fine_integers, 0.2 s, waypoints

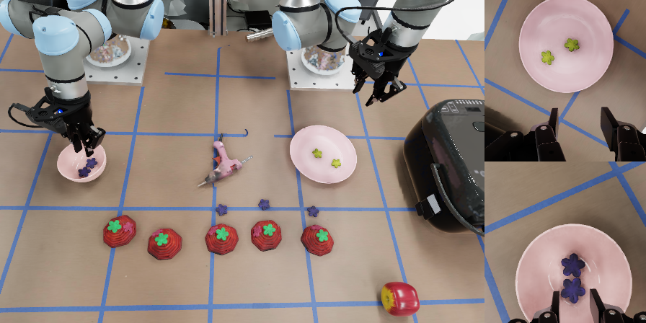R 422 -343 80, 27 -12 -95, -40 -92 0, 31. L 347 360 236, 0 0 -100, -86 -51 0, 44. Camera 857 11 802, -49 7 -87, 2 100 7
42202,-34310,7977,29821,-6152,4521,3123,34714,36045,23635,27229,-15579,27,4368

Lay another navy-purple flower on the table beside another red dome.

42714,-34619,5725,29789,-6238,4441,2607,34656,36098,23631,27222,-15613,17,4426
